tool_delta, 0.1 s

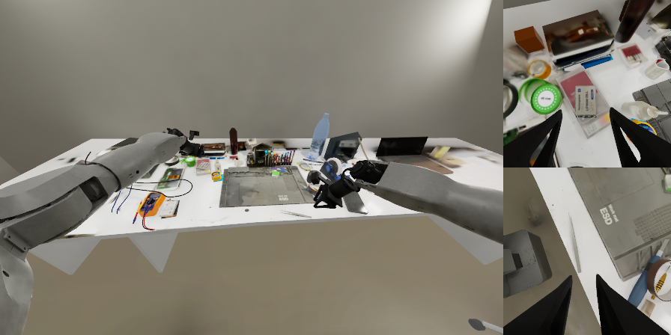R 270 473 417, -47 87 18, 36 0 93, 33. L -305 443 747, 16 76 63, 97 0 -25, 68. Base. Camera 557, 0 58 81, 100 -1 0

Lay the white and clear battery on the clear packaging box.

done
